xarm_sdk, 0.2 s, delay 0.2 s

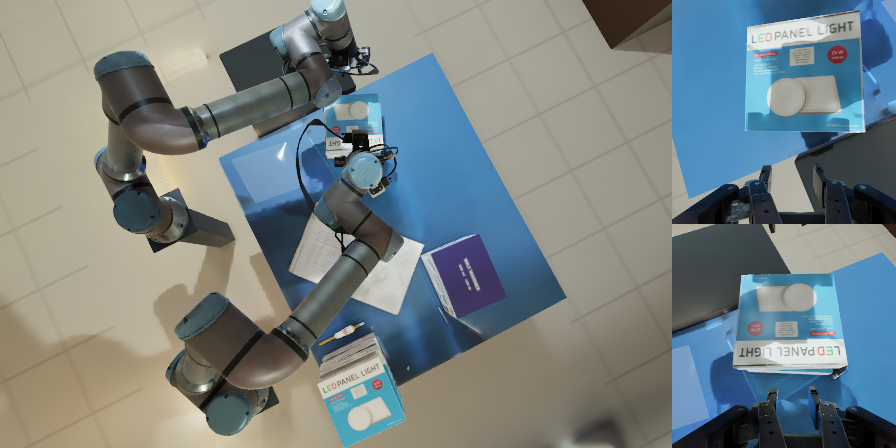R 631 172 179, 13 31 -94, 91 -41 -1, 34. L 735 419 181, 16 -16 -97, -90 39 -22, 45. Camera 434 -78 1420, 4 8 -100, 89 -45 0
right.set_servo_cartesian([630.8, 172.5, 178.9, -179.7, -19.5, 65.5])
right.set_gripper_position(330)
left.set_servo_cartesian([735.4, 418.6, 180.9, -167.5, -4.6, -114.3])
left.set_gripper_position(441)

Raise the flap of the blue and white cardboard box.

right.set_servo_cartesian([630.6, 172.1, 182.7, -179.8, -19.7, 65.5])
right.set_gripper_position(329)
left.set_servo_cartesian([735.8, 419.4, 182.4, -167.4, -4.5, -114.3])
left.set_gripper_position(433)
